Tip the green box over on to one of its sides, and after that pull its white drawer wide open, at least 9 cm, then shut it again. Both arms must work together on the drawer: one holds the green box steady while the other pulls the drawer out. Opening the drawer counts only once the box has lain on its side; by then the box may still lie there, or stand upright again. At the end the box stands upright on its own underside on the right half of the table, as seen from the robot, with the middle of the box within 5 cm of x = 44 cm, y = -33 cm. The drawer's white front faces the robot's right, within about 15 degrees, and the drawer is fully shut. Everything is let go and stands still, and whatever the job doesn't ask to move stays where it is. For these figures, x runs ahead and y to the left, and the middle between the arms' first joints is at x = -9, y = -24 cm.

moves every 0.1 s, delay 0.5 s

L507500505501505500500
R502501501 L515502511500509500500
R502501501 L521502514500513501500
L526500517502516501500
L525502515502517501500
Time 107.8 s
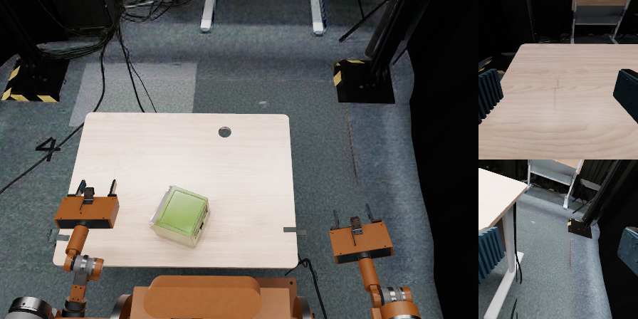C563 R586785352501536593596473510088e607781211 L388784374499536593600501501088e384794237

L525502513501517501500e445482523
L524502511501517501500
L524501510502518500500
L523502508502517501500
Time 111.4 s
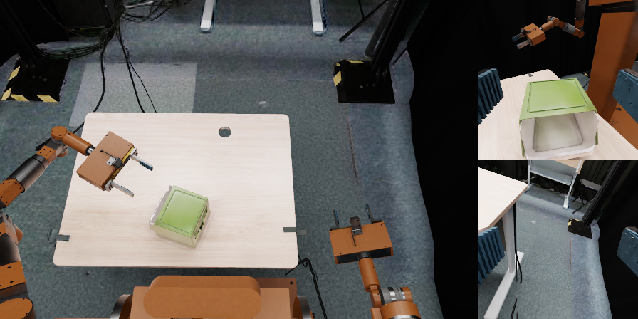C563 R586785352501536593596473510088e607781211 L428762365587513453452500412088e341737328

L502510500489499505460
L503512500486499506463
L504513500484499507476e513517500
L504513499484499507488e514521498
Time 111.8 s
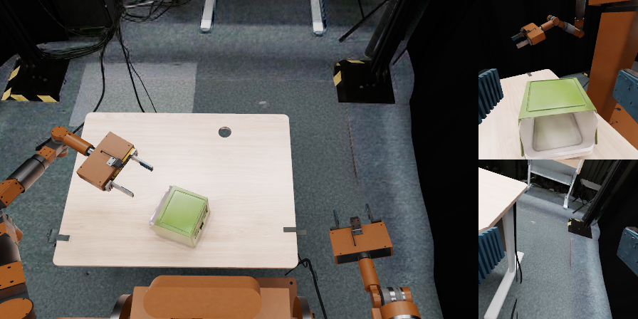C563 R586785352501536593596473510088e607781211 L428763365587513452452500412088e342737328

L505513499484498506495
L504512499484498507500
L504512499484499507500
L505512499484499507500e513515499
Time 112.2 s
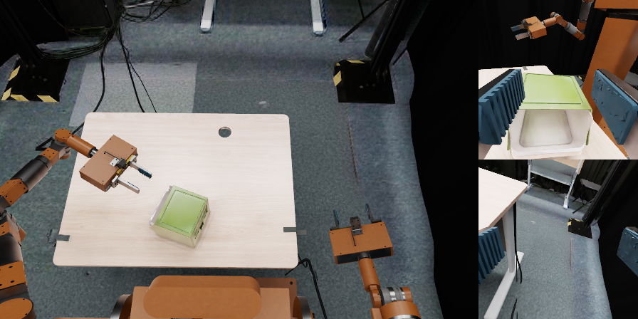C563 R586785352501536593596473510088e607781211 L429767366587513452454481413049e344738329

L505512499484498507500e513517497
L506510499485498506500
L505510499485499507500
L505509499484499507500
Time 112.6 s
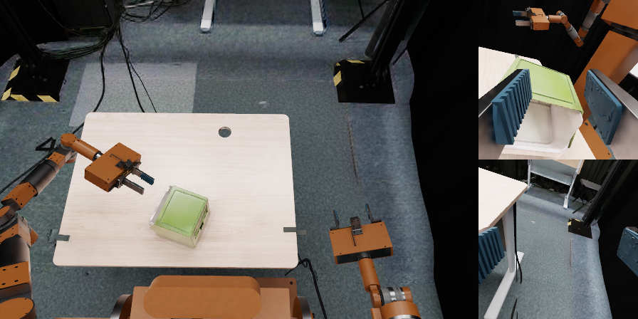C563 R586785352501536593596473510088e607781211 L431773365587510451460455420041e348744329

L505509498484499507500
L505509498484499507500e509512497
L506509498484498507500e509513496
L507508498484498506500
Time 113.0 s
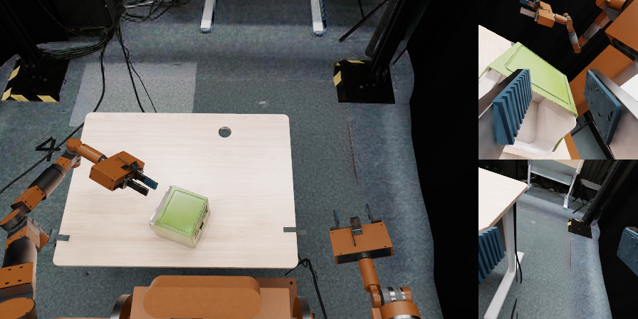C563 R586785352501536593596473510088e607781211 L433778365587508451468433433041e353748328

L505508497484499507500
L506507498484499507500
L506507498484499507500
L507507497484499507500
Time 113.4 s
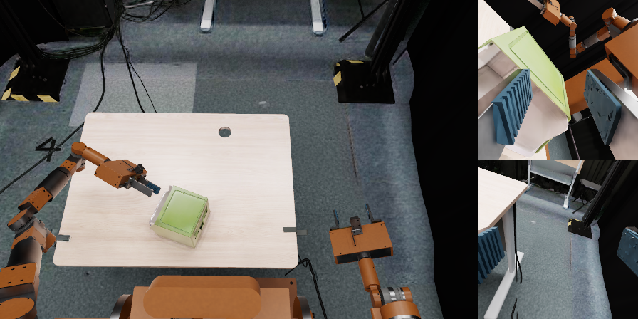C563 R586785352501536593596473510088e607781211 L435781364587505451478415452041e356751329

L506506497485498507500e503511493
L511508494487499506500e504513491
L515509493490499503500
L511507495494499502500
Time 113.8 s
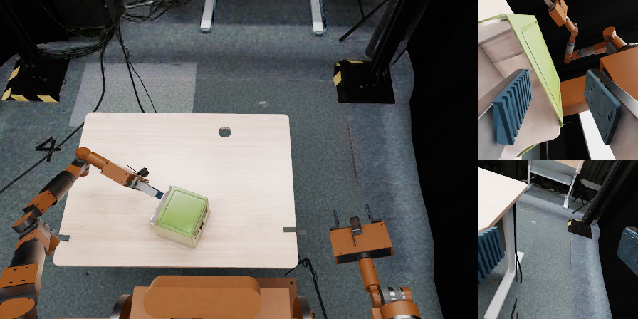C563 R586785352501536593596473510088e607781211 L437784363587503451489404474041e358753328

L509504495
L509502495
L508502495
L506502496
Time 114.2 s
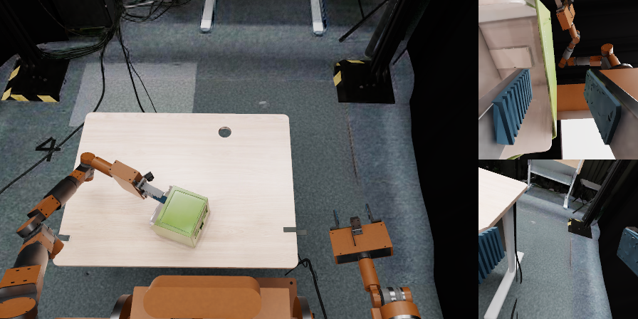C563 R586785352501536593596473510088e607781211 L440787362588501453498400494041e360757326

L505501497
L504501498
L504501498
L504502498
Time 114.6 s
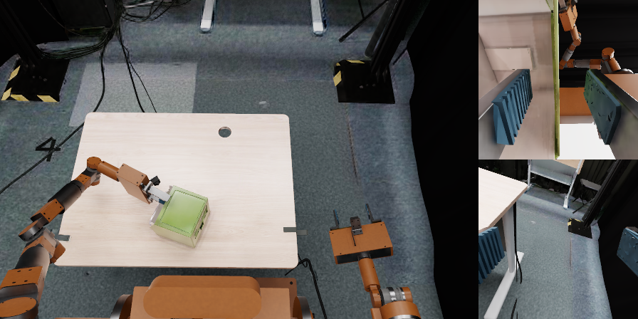C563 R586785352501536593596473510088e607781211 L445789359589501454500400499041e360759324

L504502497
L503501498
hold
hold
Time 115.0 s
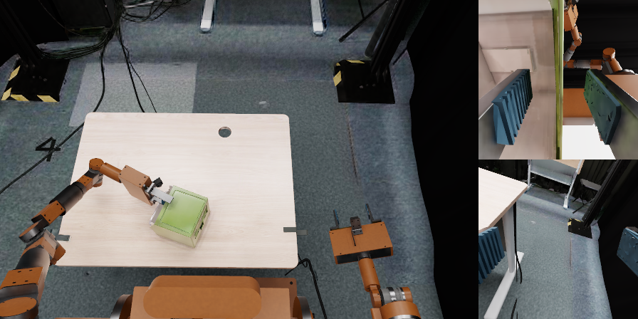C563 R586785352501536593596473510088e607781211 L447789358589501454500400499041e360760323

hold
hold
L500500500500500500460
L500500500500500500460
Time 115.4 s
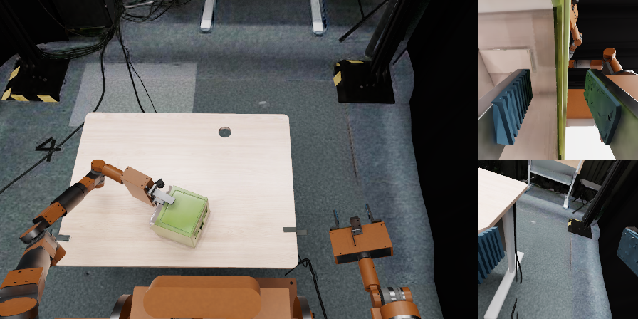C563 R586785352501536593596473510088e607781211 L449790358589500454500400499041e361761323

L500500500500500500469
L500500500500500500482
L500499500500500500494
L500500500501500500495
L500501500500500500495
L500500500500500500495
